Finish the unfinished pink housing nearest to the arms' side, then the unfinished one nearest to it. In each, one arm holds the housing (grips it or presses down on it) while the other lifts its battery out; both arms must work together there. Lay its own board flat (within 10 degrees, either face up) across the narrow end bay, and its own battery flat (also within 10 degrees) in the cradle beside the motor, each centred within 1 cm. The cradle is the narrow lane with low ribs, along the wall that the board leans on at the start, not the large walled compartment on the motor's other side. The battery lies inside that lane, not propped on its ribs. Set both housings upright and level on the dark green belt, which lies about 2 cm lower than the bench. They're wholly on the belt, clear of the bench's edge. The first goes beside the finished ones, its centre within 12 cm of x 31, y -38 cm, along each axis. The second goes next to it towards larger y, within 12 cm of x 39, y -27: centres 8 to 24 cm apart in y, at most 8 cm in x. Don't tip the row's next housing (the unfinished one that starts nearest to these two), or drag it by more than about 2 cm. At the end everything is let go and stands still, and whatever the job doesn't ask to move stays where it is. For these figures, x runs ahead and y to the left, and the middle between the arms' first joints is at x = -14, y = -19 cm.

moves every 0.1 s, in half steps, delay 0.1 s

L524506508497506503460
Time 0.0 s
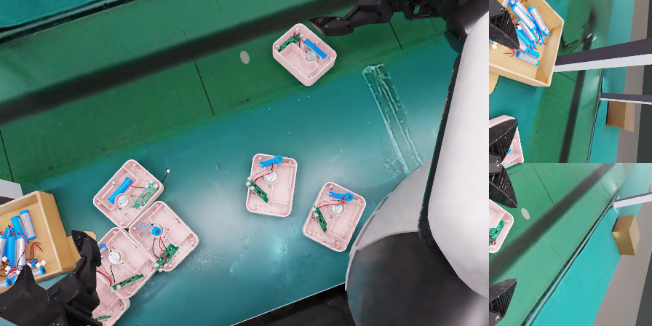C580 R532697365424558530537500593092e629649276 L409696243449557564579502561093e522658177

L545512516496514504460
L564518523494520503460e520486444
L568516525493520504460e513482434
L568514522491520505465
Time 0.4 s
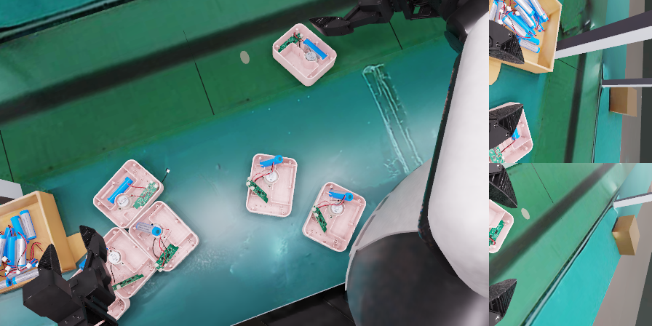C580 R532697365424558530537500593092e629649276 L417698247454558567584505553051e525657172

L571514525496520504475
L571514522497520503487
L571516522497520500500e505478449
L570514523497520500500e498476448
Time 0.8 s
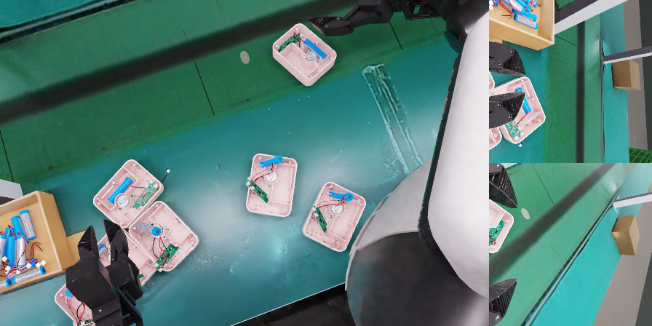C580 R532697365424558530537500593092e629649276 L431700252462558572591509541021e530654164

L570514520497522503500
L571514522499520501500
L571518522497522500500
L572518523499524501500e497484470
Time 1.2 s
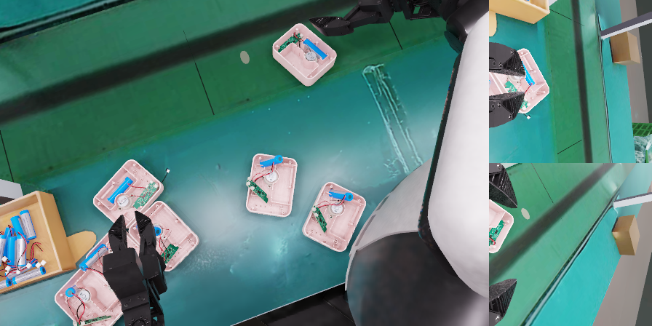C580 R532697365424558530537500593092e629649276 L447703258473559576596510525021e530650156

L568518522497522503500
L571520516497520500500
L574516516500522500500
L573516515499522499500
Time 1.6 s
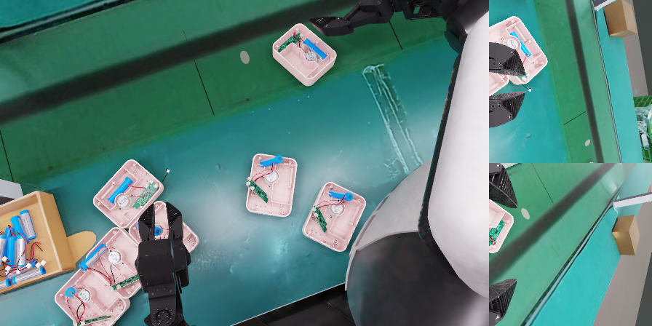C580 R532697365424558530537500593092e629649276 L459705262483559579599512512021e530648152

L573518509497520500500
L573514509500518500500
L576516507500518497500
L573514504500520497500
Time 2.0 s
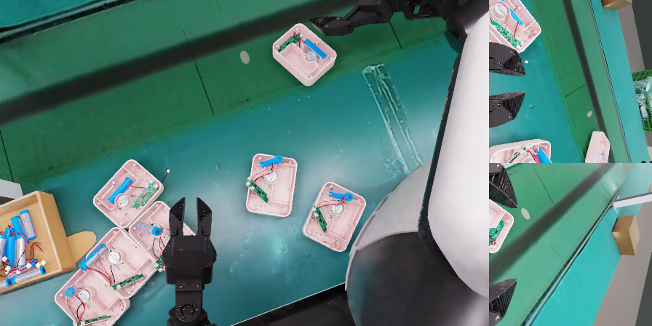C580 R532697365424558530537500593092e629649276 L476708264496559581599511497021e531645148

L575514499500520497500
L574514498497518497500
L577512495499516496500
L578506497502518496500
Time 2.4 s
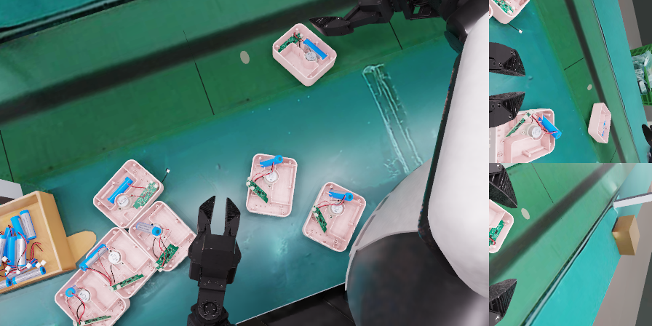C580 R532697365424558530537500593092e629649276 L488710265506559581598510486021e532643145

L575510494502518496500
L573508491500516494500
L576508488500516494500
L576504488502516496500
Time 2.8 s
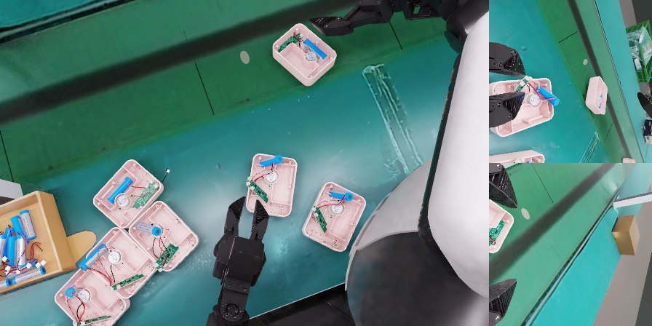C580 R532697365424558530537500593092e629649276 L505710264519557580596507473021e533640142

L576504485500516494500
L576504482499516493500
L569502484500514494500
L544500489500510497500
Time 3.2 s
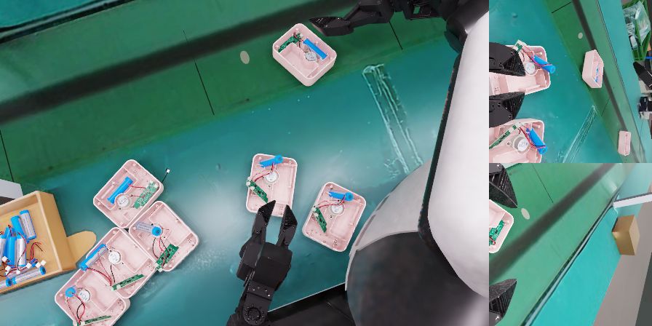C580 R532697365424558530537500593092e629649276 L520711261529555578593503463021e534637139

L536502489500508497500
L534500490500508497500
L536502489500508497500
L529502493500506497500
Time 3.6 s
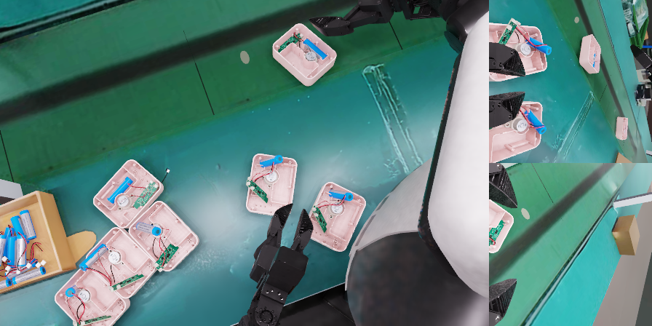C580 R532697365424558530537500593092e629649276 L526710260534554577591502458021e534636138

L523502493
L520502492501504499500
L519500494
L516504494499504499500
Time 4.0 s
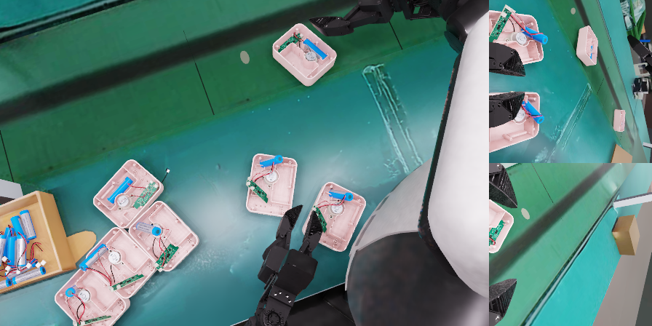C580 R532697365424558530537500593092e629649276 L530710259537553577590501456021e534635137

L516502494
L514500495
L510500496
L506502497
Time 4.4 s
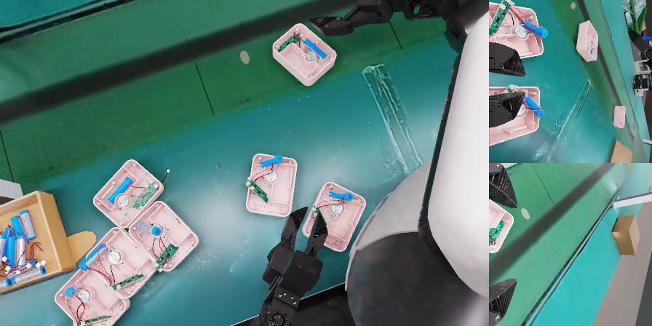C580 R532697365424558530537500593092e629649276 L532710258538553576589500455021e534635137

hold
hold
R503502492504492499460 L519510494
R505504485510482499460 L539518489
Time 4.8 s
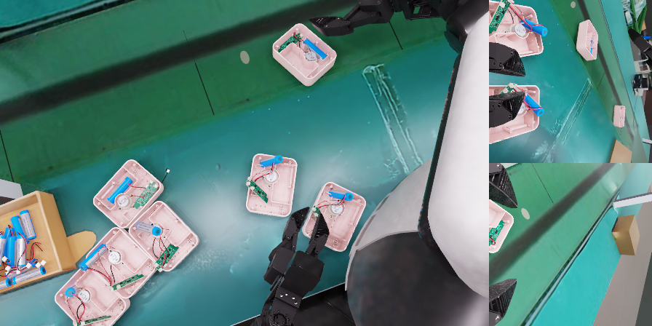C580 R532696365424558530536499593090e630648277 L533711258538553576589501455021e535634137

R511510479511478498460e555468528 L560524483
R513512475513478496460e558462534 L567526482
R513514475512478495473 L565524482
R511514474510478496483 L564526485
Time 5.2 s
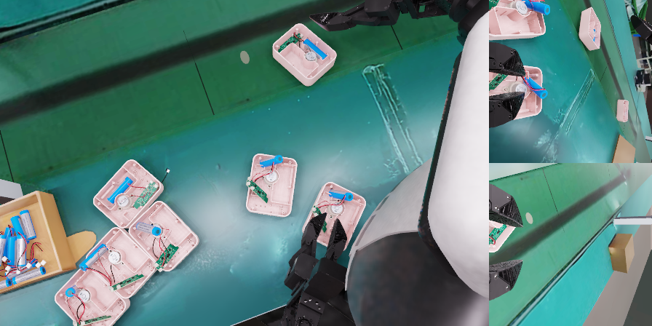C580 R533697361420556523521490597040e639643281 L544715255538553576589501455021e538633136

R511512476513476496493 L566530486
R511512479510478496500e526478523 L559526487
R513512475511476498500e526476525 L545534499
R513512469516470497500 L536544513
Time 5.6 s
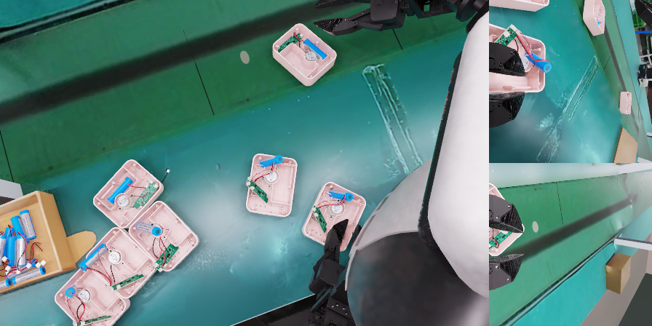C580 R534698357418555515505480598029e644639285 L555721252538553576589501455021e542633137

R517518468516468494500 L525542518
R516514470517468495500 L515534519
R516512470519468497500 L505522514
R516514467516468497500 L502512509
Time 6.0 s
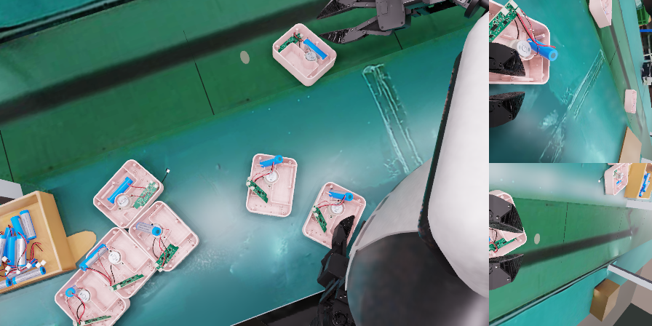C580 R537699349417555501479466591029e648634291 L560729255538553576589500455021e543637142

R516514470517468495500 L501504504501500499480
R514514471519468497500 L501502504501500499480
R516512470517468495500 L500500503500500500488
R516512470517468495500
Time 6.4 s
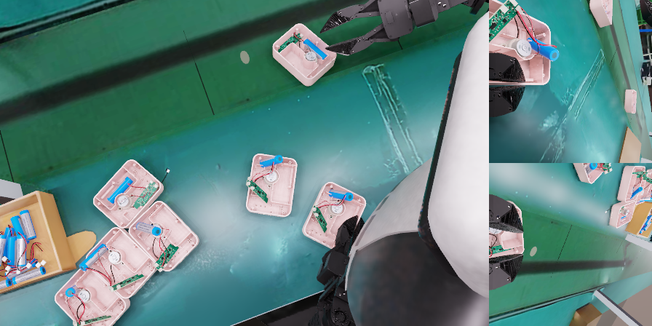C580 R539701344419557491460456580029e649632296 L560730256538553576589500455002e543638143

R513510469517466498500 L503486516500504500500
R514512471517468498500 L507474529500508500500
R513510475519468497500 L511476554503514500499
R511508474519468497500 L513486571503518500499
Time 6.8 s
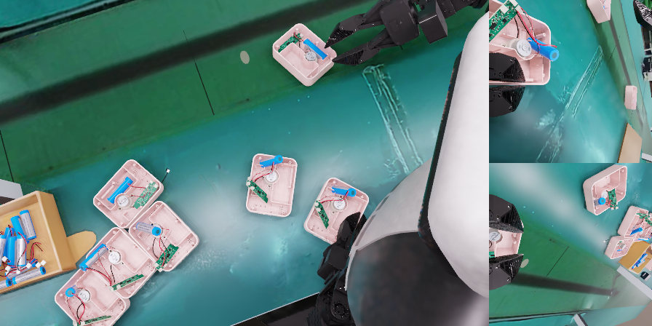C580 R542703336424561478439447559029e649629303 L562727260543554572586499449002e543640145

R505504485510482499500 L506492554503512500499
R506506483510482499500 L507494553503512500499
R510508475516472497500 L514500560500518500499
R505504485511482498500 L507492553503512500499
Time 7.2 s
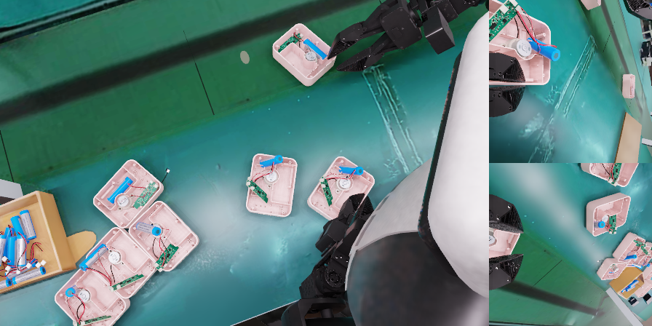C580 R544704332430565471430443542029e649627308 L564727271552554567580499439002e541647154

R505504485510480499500 L506492554503512500499
R510506472516472499500 L516500559500518500499
R506504486510482499500 L506492554503510500499
R505502482510480499500 L505494544503510500499e465522539
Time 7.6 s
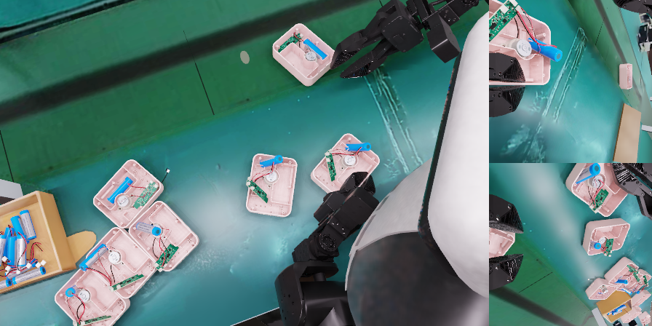C580 R545705329434568467425440528029e648626311 L566727280557553563574500433002e538652163

R510506475517472498500 L512504543500514500499e455524549
R509504471518468499500 L506510543501514501499
R509504471517466498500 L506518530501508501499
R509504471519466497500 L505514514
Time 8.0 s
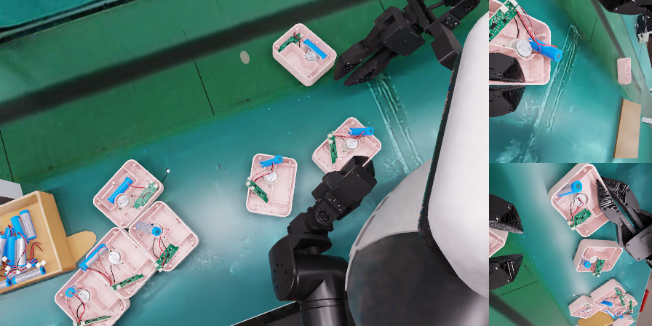C580 R548706324442573463420440505029e647625314 L567729288561553558569500428002e532656171

R509504471518466499500 L501502507e478504506
R510504469518466499500 Le474502502
R509506471517468498500
R509504471517470498500
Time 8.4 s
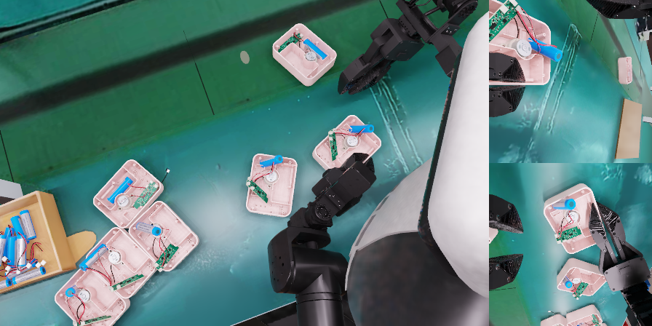C580 R550708318453579461422442478029e646624318 L567730289562553558568500427002e529657173

R508504476514474498500
R505502479510478499500
R503500489506488500500 Le479502500
R502500490506490500500 Le476502500
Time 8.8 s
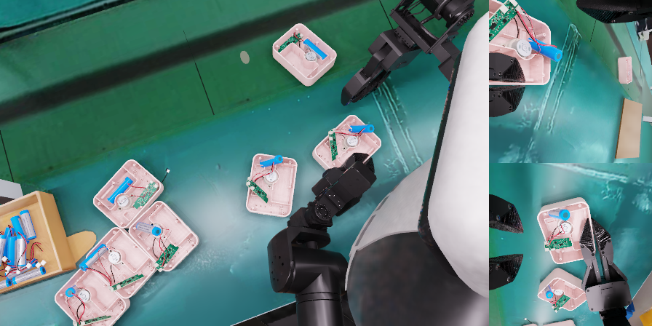C580 R552709314461583461426446460029e645624320 L567730289562553558569500427002e529657173

R505502487508486500500
R505502485508484500500
R504502483507484499500
R502500487507488499500
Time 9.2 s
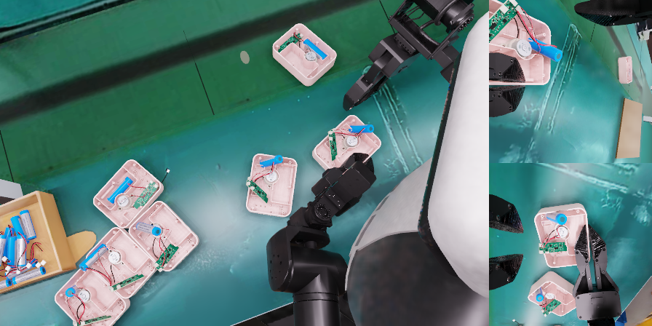C580 R553709312464585462430449450029e644624321 L567730289562553558568501427002e527657173

R500500494503494500500 Le482500501
Le484500501
hold
hold
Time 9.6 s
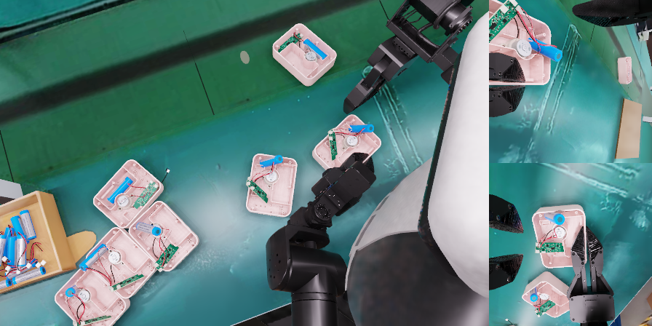C580 R553709310466586462432449447029e644624322 L567730289562553558568501427002e525657173

hold
hold
hold
hold
hold
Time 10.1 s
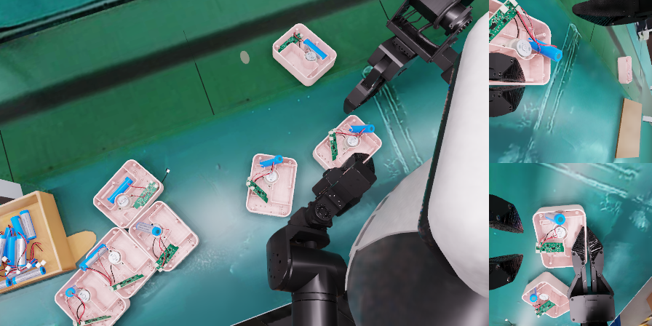C580 R553709310466586462432450446029e644624320 L567730289562553558568500427002e525657173

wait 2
R498502491507506502500
R498504483515510505500
R495504467519516509500
R493506466521520511500
R488522463517516509500
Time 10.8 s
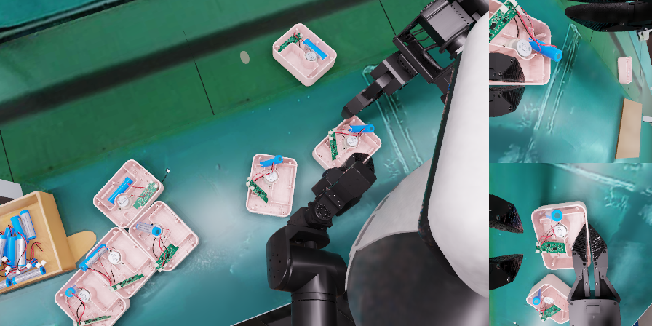C580 R552711307460588476430453446029e649626309 L567730289562553558568500427002e525657173

R482538468514512506500
R477544475506506503500
R478542479
R480534496
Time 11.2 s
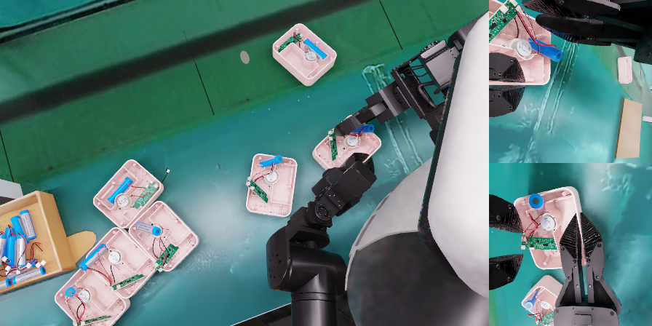C580 R549719302455588486428455447029e651630295 L567730289562553558568500427002e525657173

R485526495
R487516498
R492510497
R494504500500502503484
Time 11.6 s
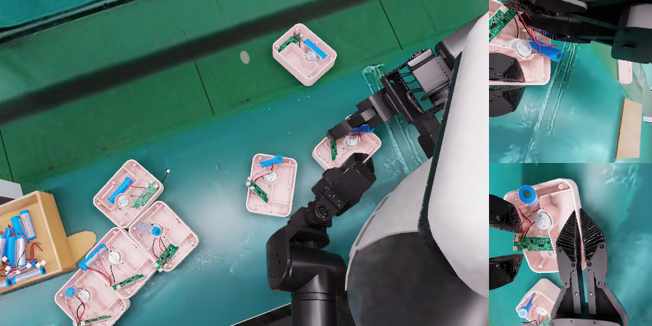C580 R546724301455588486428455447029e648634295 L567730289562553558568500427002e525657173

R497500503500502503484
R498498504500502500488
R498498504500502500495
R498500504
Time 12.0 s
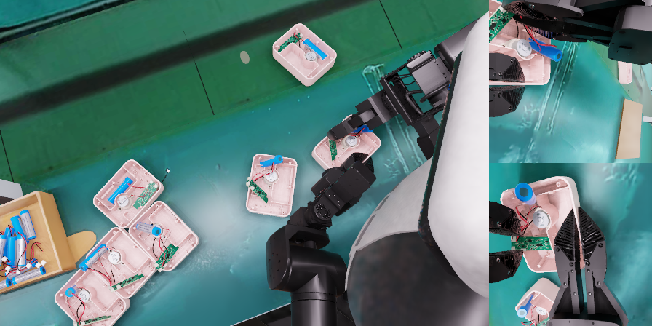C580 R546724301455588486428455447017e648634295 L567730289561553558568501427002e525657173

R498500504
R493482507500498497506
R487464509500496497500
R473470503495480494500
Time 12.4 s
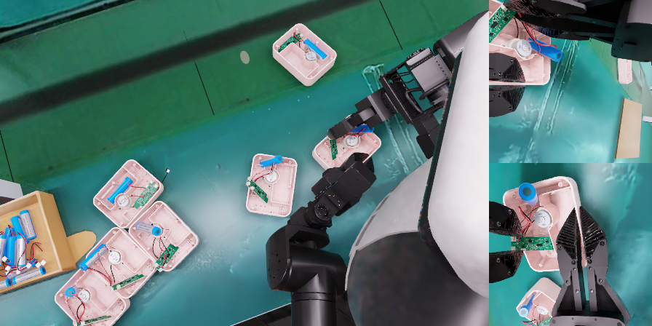C580 R545722302456589485428455448017e646635297 L567729289562553558568501427002e525657173

R474490492491468487500
R469498498492470485500
R473500494494474487500
R478500496493478490500
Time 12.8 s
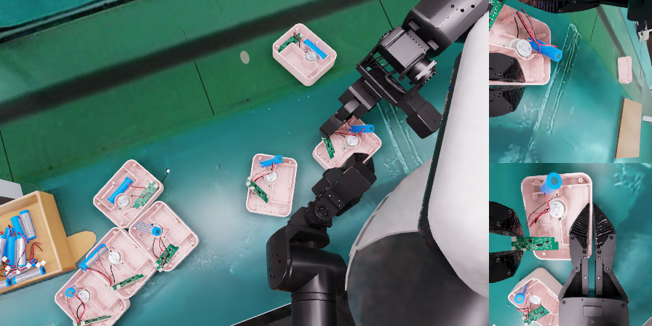C580 R541720301468591473434458437017e636639310 L567729289562553558568500427002e525657173

R486500496496488496500
R490500498499488496500
R493502490495484491500
R486500494495484491500
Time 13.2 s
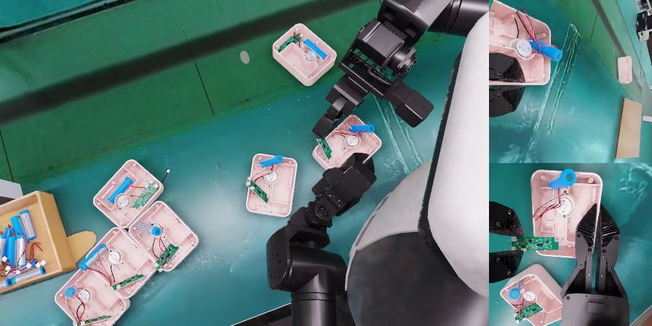C580 R538720299477591466440459432017e626641318 L567729289562553558568500427002e525657173

R487500495496484493500
R490500495496488496500
R494502497497494497500
R502502496
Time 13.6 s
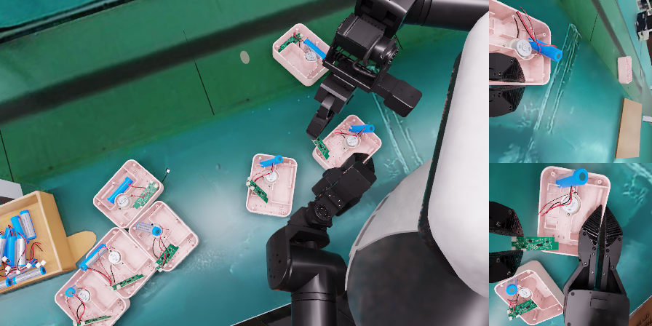C580 R535720299483591463443460428017e619642323 L567729289562553558568500427002e525657173

R503500494
R503500494
R504500496
hold
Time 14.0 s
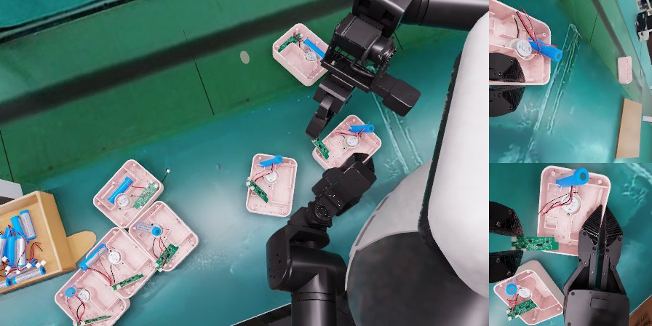C580 R535720299483591462443460428017e618642323 L567730289562553558568500427002e525657173

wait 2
R508508488499498496500
R515516475496498493500
R521518470496500496500
R524518473
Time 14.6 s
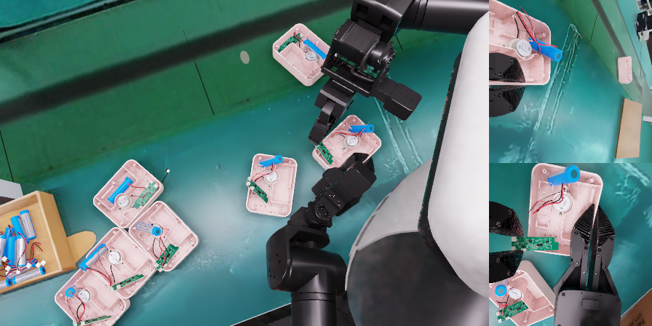C580 R538722296486591461443460428017e618643322 L567730289562553558568500427002e525657173

R521516476
R517514480
R512512484
R509508486
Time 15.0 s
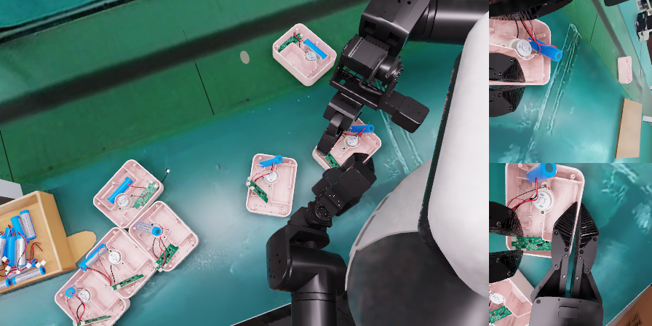C580 R543725291487591460443461428017e621643319 L567730289562553558568500427002e525657173

R503502494500500500514
R500498500500500500508
R499498501500500500505
hold
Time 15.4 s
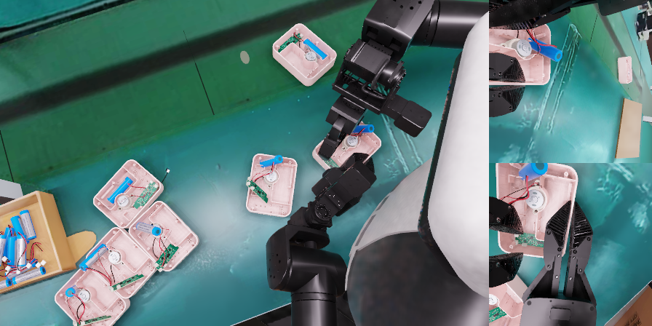C580 R544726290487591460443460428025e623643318 L567730289562553558568500427002e525657173

R501478504500500500507
R504458507500500500507
R504432507501500501505
R504416507
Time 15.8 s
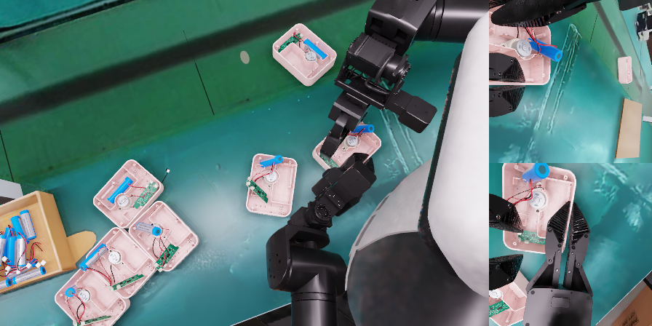C580 R544719290488591460443460428030e624641320 L567730289562553558568500427002e525657173

R501448504
R498486504
hold
hold
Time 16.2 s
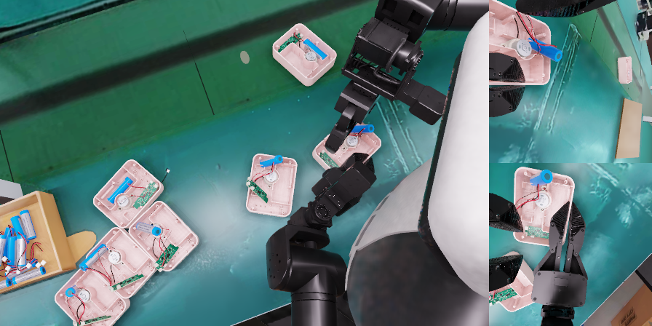C580 R545711291487591460443460428031e626638324 L567730289562553558568500427002e525657173

hold
R497498500e499498501
R489498499499500499500e488498514
R480496499499498493500e470496527
R477496505501498489500e457492539
R478498512501498486500e449484548
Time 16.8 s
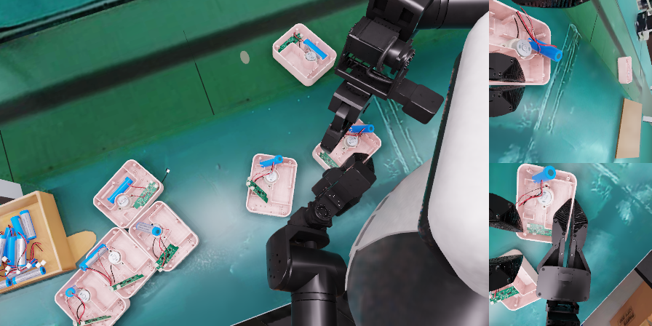C580 R541710291491591459442462428031e621637328 L567730289562553558568500427002e525657173

R486502523504498480500e446476554
R495504537508500476500e445470555
R505504547511502474500e451464553
R513504559513504472500e455460549
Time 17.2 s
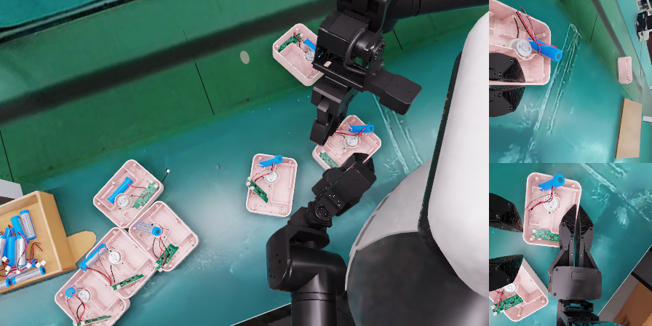C580 R540710296504592462437473427031e612633337 L567730289562553558568500427002e525657173

R517504563514506474500e463458542
R520502560514508477500e473462535
R517500549512508481500e480468526
R511500533508504488500e489480515
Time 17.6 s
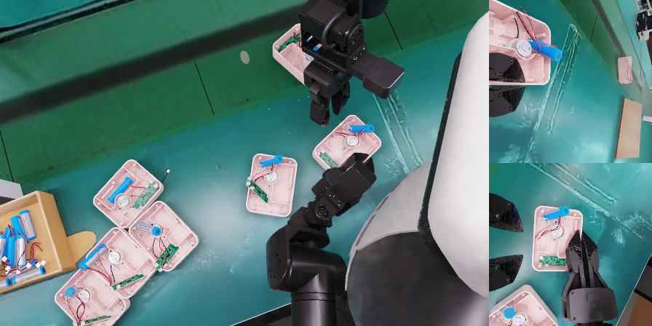C580 R543710307519593470430491429031e605625345 L567730289562553558568500427002e525657173

R505500514e495492507
R501500504
hold
hold
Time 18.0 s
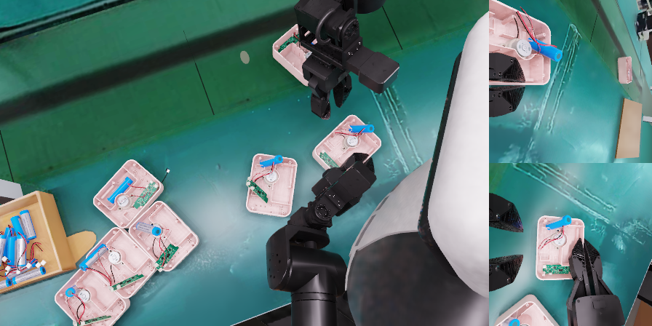C580 R544710310522593471429496430031e604623347 L567730289562553558568500427002e525657173

hold
R521496500500500503500
R541492495497498506500
R560492492495496507500
R567490491497496508500
R560490492497496506500
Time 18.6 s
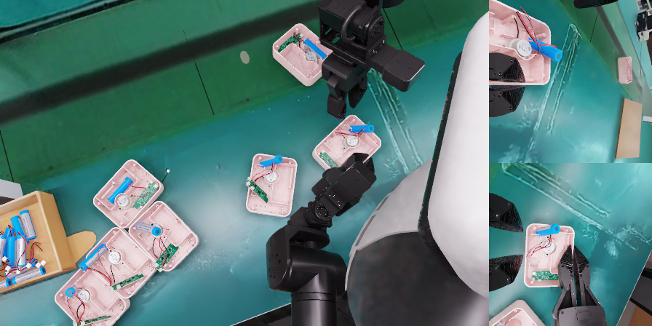C580 R553709309519593470430491429031e612618347 L567730289562553558568500427002e525657173

R553512487497496506500
R552532483497496506500
R541544479
R521550478
